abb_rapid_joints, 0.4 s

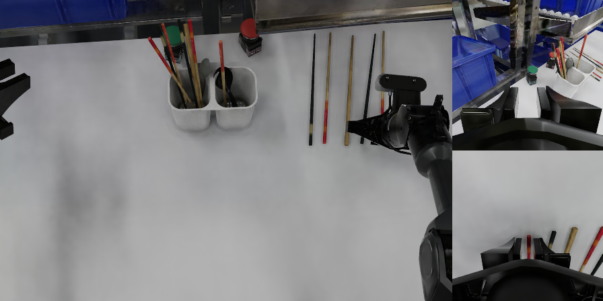R joints -2 127 -84 0 37 3, 471 -319 15, 28 -2 -96, 10 100 1, 17. L joints 17 104 -81 -69 60 -91, 466 276 262, 65 -63 -44, -66 -75 9, 21. Camera 108 -30 1019, 31 0 -95, 1 -100 0
T_ROB_R: MoveAbsJ [-2.0,127.2,-83.8,-0.1,37.0,3.4], vmax, fine, tool0;
T_ROB_R: g_MoveTo 16.9;
T_ROB_L: MoveAbsJ [17.2,103.7,-81.1,-68.9,59.5,-91.5], vmax, fine, tool0;
T_ROB_L: g_MoveTo 21.0;

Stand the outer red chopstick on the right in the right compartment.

T_ROB_R: MoveAbsJ [-2.2,127.6,-82.8,0.3,36.4,3.0], vmax, fine, tool0;
T_ROB_R: g_MoveTo 0.0;
T_ROB_L: g_MoveTo 21.4;
